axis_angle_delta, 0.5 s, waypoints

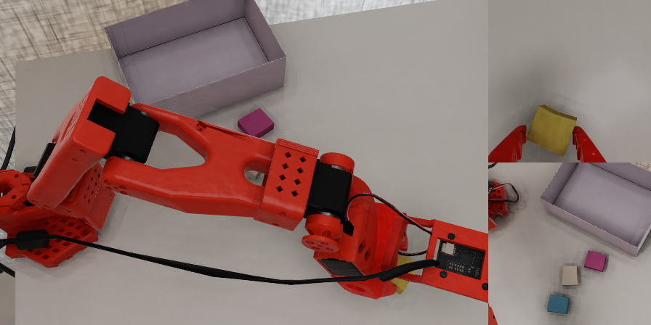R 301 -96 52, 45 -14 -88, -44 -89 -8, 32. Camera 164 -219 526, 3 45 -89, 100 -7 -1

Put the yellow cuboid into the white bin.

position: -7.6 11.6 4.2; rotation: -0.16 0.18 0.97 31.0; gripper: 0.0
